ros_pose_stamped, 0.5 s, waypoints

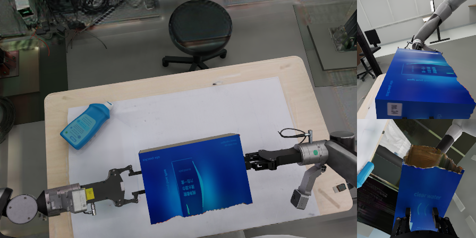R 319 -145 262, 1 100 1, -54 -1 84, 39. L 310 131 273, 11 -94 -32, -97 -4 -23, 39. Camera 163 55 1057, 35 -6 -93, -16 -99 0
right_pose: {position: {x: 0.3195, y: -0.1452, z: 0.2618}, orientation: {x: -0.197, y: 0.676, z: 0.681, w: 0.202}}
right_gripper: {position: 0.0393}
left_pose: {position: {x: 0.3102, y: 0.1313, z: 0.2726}, orientation: {x: 0.538, y: -0.608, z: 0.480, w: 0.332}}
left_gripper: {position: 0.0392}

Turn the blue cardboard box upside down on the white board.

right_pose: {position: {x: 0.3346, y: -0.1325, z: 0.2397}, orientation: {x: -0.361, y: 0.639, z: 0.623, w: 0.273}}
right_gripper: {position: 0.0391}
left_pose: {position: {x: 0.3222, y: 0.1330, z: 0.2444}, orientation: {x: 0.472, y: -0.677, z: 0.532, w: 0.186}}
left_gripper: {position: 0.0394}
